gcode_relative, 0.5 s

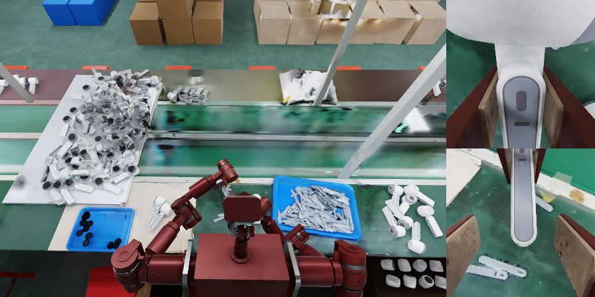R 391 29 160, 59 35 -73, 50 -87 -1, 50. L 467 68 132, 6 2 -100, 49 -87 1, 21. Camera -115 45 1363, 57 2 -82, 1 -100 -1

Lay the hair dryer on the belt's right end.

T1 G91 G1 X28.5 Y13.4 Z-22.7 A-0.4 B-0.7 C0.6 S49.2
T2 G91 G1 X-0.4 Y0.1 Z0.0 A0.0 B0.0 C0.0 S0.0
